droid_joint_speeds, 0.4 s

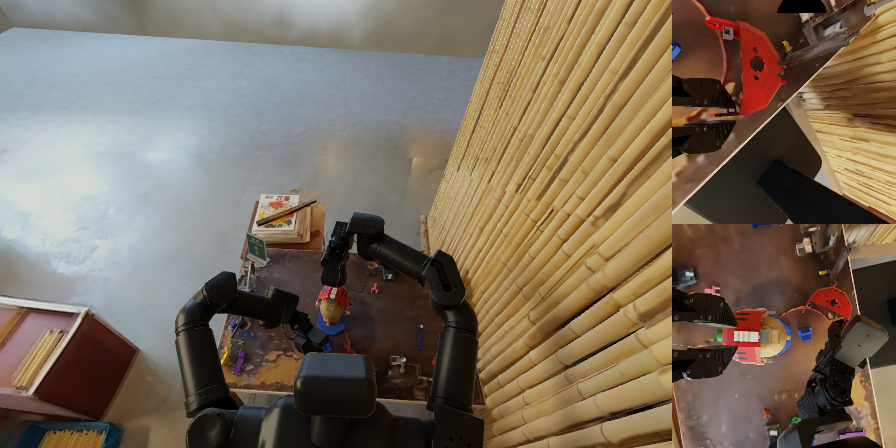R joints -107 -17 105 -71 -17 -24 87, 489 8 278, 0 0 -100, 21 98 0, 24. L joints 79 151 37 -101 44 -10 -38, 258 24 43, -41 -45 -80, -76 65 3, 15. Camera -99 -3 1261, 66 1 -75, 5 -100 2

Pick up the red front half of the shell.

[0.00, 0.00, 0.00, 0.00, 0.00, 0.00, 0.00, 0.78, 0.00, 0.00, 0.00, 0.01, 0.00, -0.02, 0.00, 1.00]
